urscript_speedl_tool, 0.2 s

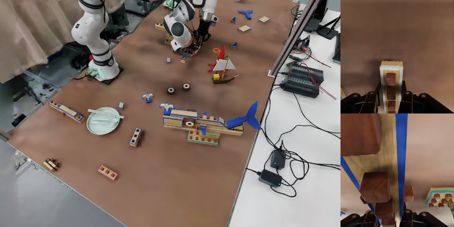R 141 814 1118, 31 76 57, -89 2 45, 32. L 215 873 1252, -18 92 -34, 90 1 -44, 32. Camera 901, -1 82 57, 100 1 0

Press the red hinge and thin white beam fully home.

speedl(in_tool([0.036, 0.001, 0.011, 0.00, 0.00, 0.00]), a=5) # right
rq_move(253) # right
speedl(in_tool([0.002, 0.000, 0.008, 0.01, -0.02, -0.01]), a=5) # left
rq_move(255) # left
